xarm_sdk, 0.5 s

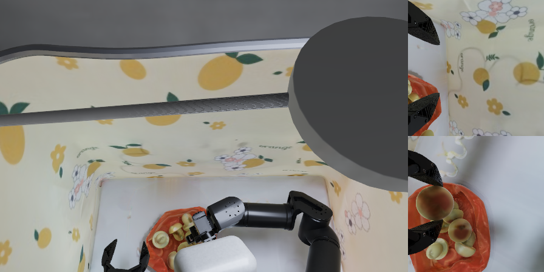R 281 30 137, 10 4 -99, -41 91 0, 68. L 258 274 240, 96 -12 -26, -12 -99 3, 92. Camera 46 1 1375, 47 1 -88, -3 -100 -2
right.set_servo_cartesian([280.9, 29.6, 136.5, 179.9, 6.0, -155.9])
right.set_gripper_position(622)
left.set_servo_cartesian([257.7, 274.1, 240.3, 174.5, -74.8, -1.3])
left.set_gripper_position(850)

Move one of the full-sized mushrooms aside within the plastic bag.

right.set_servo_cartesian([270.1, 16.3, 65.8, 180.0, 0.2, -159.6])
right.set_gripper_position(422)
left.set_servo_cartesian([253.5, 291.8, 242.5, 176.7, -74.6, -3.3])
